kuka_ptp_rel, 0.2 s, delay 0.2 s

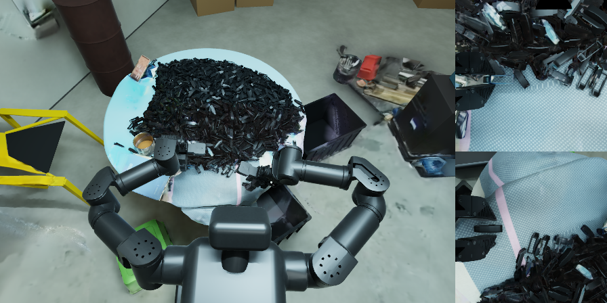R joints -95 -49 99 -123 -83 59 -5, 417 -74 56, 25 30 -92, 95 -26 17, 25. L joints -73 53 -77 -111 -13 57 -81, 495 228 63, 18 0 -98, -98 1 -18, 16. Camera -117 29 1174, 53 0 -85, 3 -100 2

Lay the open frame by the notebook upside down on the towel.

R: PTP_REL {A1 0.01, A2 -0.04, A3 0.01, A4 0.00, A5 -0.01, A6 -0.02, A7 0.11}
R: GRIP(25.5)
L: PTP_REL {A1 1.31, A2 -1.01, A3 1.62, A4 1.19, A5 2.60, A6 -1.97, A7 -0.15}
L: GRIP(0.0)
